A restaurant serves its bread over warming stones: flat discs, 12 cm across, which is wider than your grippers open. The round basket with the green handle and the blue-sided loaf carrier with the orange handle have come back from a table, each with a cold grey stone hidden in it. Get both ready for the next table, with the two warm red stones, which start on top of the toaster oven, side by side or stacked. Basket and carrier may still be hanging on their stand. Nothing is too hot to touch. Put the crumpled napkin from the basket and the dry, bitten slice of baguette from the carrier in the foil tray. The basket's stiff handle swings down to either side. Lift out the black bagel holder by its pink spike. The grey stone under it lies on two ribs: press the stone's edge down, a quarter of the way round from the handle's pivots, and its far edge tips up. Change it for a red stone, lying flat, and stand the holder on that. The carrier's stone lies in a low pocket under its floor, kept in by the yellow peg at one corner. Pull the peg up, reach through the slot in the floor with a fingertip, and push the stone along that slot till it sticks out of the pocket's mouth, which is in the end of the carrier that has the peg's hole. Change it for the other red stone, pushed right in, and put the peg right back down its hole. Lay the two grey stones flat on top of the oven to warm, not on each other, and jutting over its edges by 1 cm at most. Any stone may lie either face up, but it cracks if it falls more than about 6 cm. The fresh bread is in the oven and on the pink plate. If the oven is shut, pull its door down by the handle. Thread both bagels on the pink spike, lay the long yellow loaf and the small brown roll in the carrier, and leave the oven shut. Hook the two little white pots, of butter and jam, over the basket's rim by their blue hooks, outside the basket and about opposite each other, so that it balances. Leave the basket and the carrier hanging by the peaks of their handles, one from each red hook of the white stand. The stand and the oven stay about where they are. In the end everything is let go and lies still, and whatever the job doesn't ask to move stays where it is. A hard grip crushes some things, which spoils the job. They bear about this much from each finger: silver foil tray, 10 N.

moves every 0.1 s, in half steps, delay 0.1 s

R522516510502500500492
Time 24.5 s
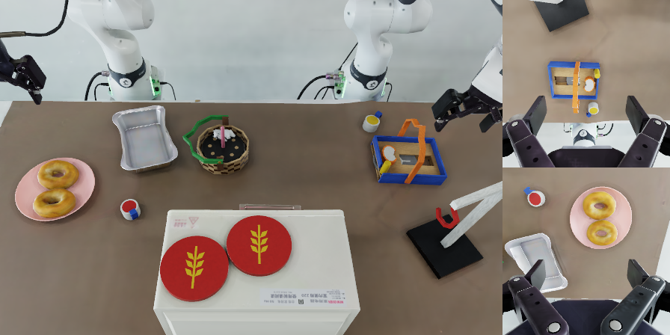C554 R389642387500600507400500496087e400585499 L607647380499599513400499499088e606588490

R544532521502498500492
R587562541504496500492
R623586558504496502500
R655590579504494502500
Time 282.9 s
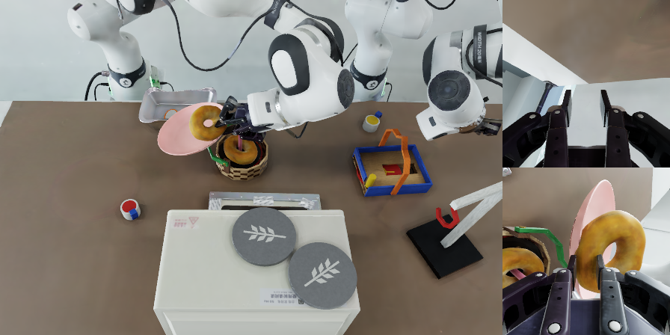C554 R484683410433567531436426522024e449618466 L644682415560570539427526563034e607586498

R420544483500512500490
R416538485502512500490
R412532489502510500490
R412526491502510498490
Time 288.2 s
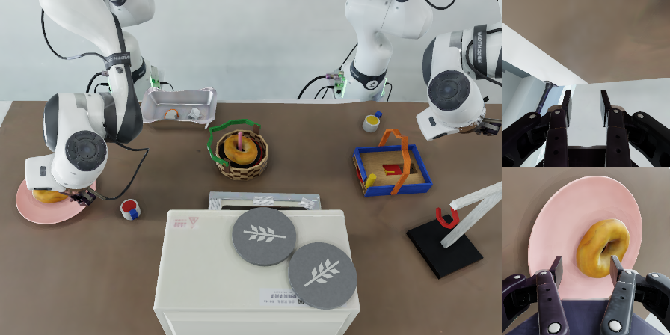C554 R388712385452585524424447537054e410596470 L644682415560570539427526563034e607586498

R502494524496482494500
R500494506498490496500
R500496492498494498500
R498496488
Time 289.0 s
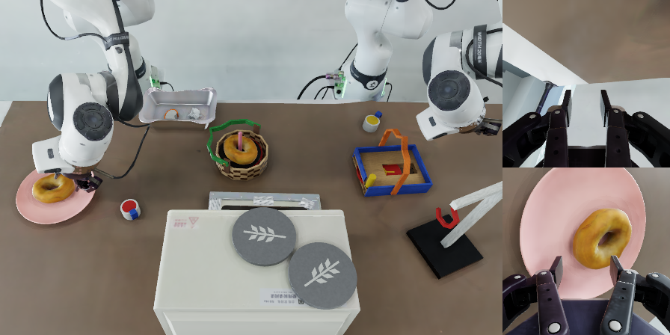C554 R388711389453586518420450532054e407592478 L644682415560570539427526563034e607586498

R498496496
R498496496
R498496496
R498496496
R498496498
R496498498
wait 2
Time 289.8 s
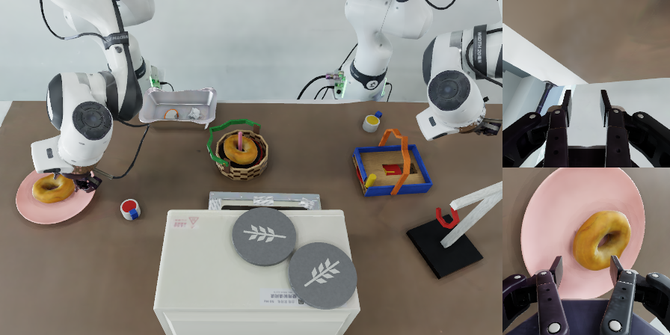C554 R388711388453587518419450532054e407592478 L644682415560570539427526563034e607586498

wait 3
R494514504
R486528508
R476544512
R468560513
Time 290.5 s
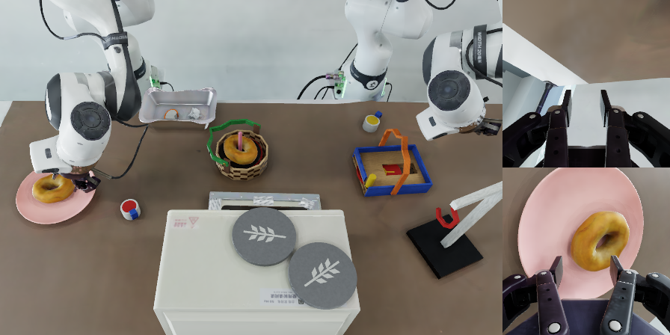C554 R387712388453586518420450532054e407592478 L644682415560570539427526563034e607586498

R470566513
R474564512
R484548508
R492532504
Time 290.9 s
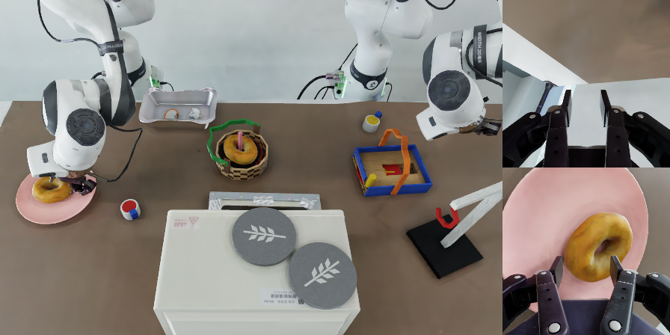C554 R383718390453586518419450531054e406593476 L644682415560570539427526563034e607586498

R498522502
R500518502
R498516502
R498512502
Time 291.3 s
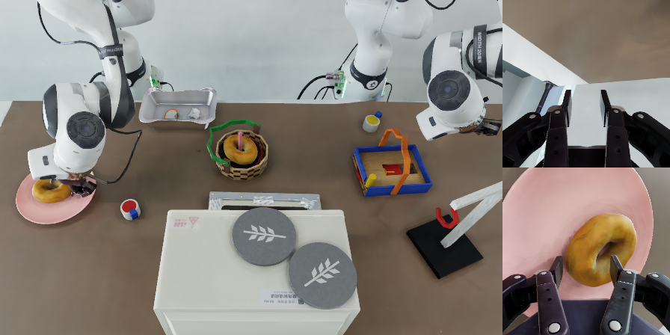C554 R382720390453587518419450531054e407593475 L644682415560570539427526563034e607586498

R498508500500504502460
R500504500500504502460
R502500498500502502460
R502496498500502500462
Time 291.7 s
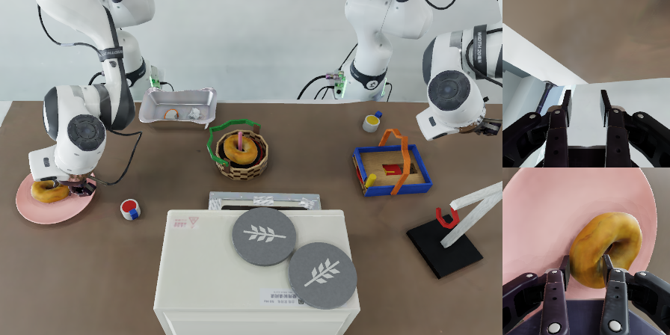C554 R382721391453586519420450532028e407593475 L644682415560570539427526563034e607586498

R502496498500500500471
R502496498500500500471
R502472498500500500471
R502446498
R504412500
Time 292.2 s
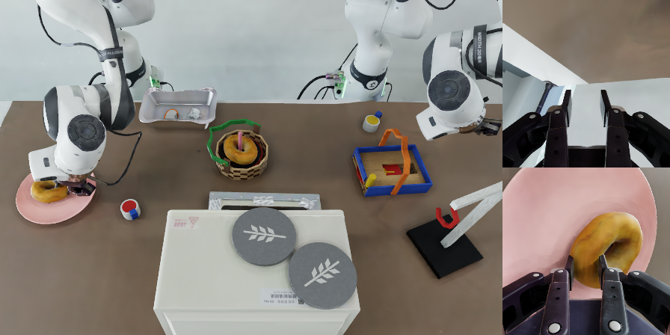C554 R382721390453586519420450532028e407593475 L644682415560570539427526563034e607586498

R508384504
R542384517502494498490
R574396529502488498490
R621424546504482496490
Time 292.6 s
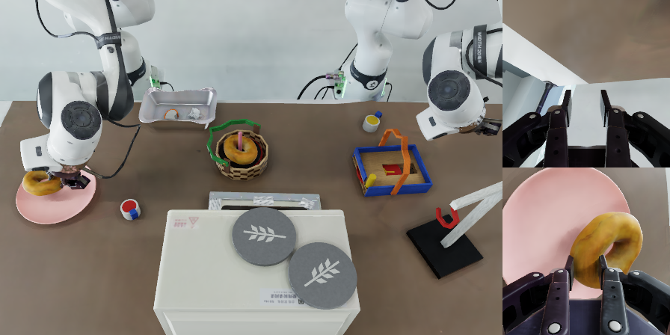C554 R383708389452586518421449533028e406591480 L644682415560570539427526563034e607586498

R653446557504478496490
R677464569504478496490
R687472577504480496490
R687472581504480494490
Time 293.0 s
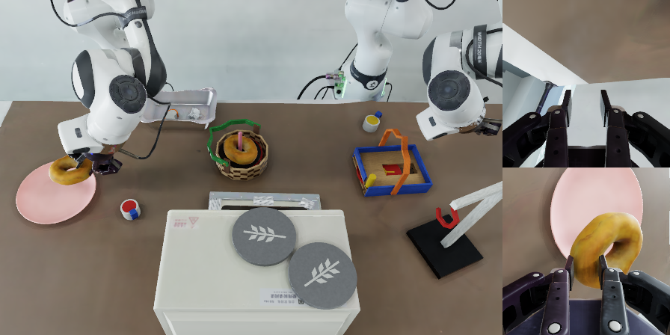C554 R405700393449585512418448524028e408589486 L644682415560570539427526563034e607586498

R683470581504480494490
R679468579504480494490
R677464575506482494490
R679462571506482494490
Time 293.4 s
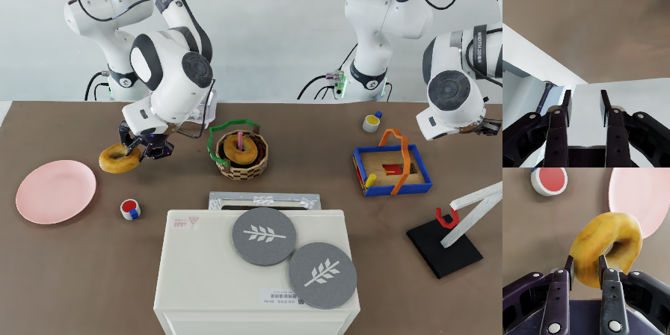C554 R437698403448586504415448512028e413588490 L644682415560570539427526563034e607586498

R681462567506482496490
R685468563508482496490
R689474561508482498490
R691480557510482498490
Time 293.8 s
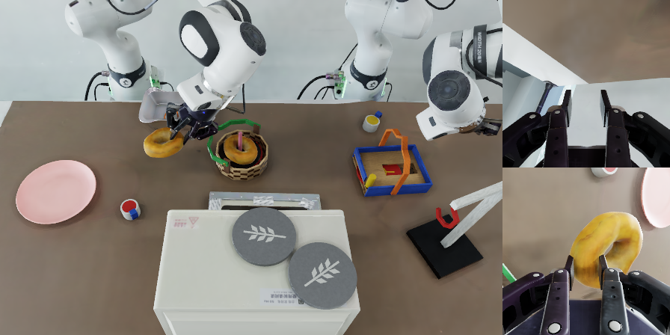C554 R461692411449586497414449504028e418589491 L644682415560570539427526563034e607586498

R691484555510482498490
R681484553512484500490
R671484551512484500490
R639492540512488500490
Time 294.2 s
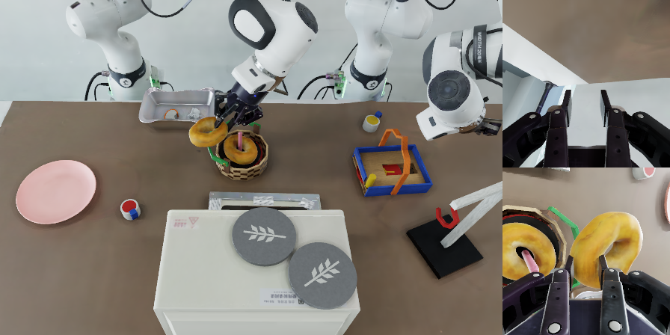C554 R488689419450586492414450493028e428593488 L644682415560570539427526563034e607586498

R613498532510492500490
R570512521508496500490
R540524513508498502490
R518518508506500502490
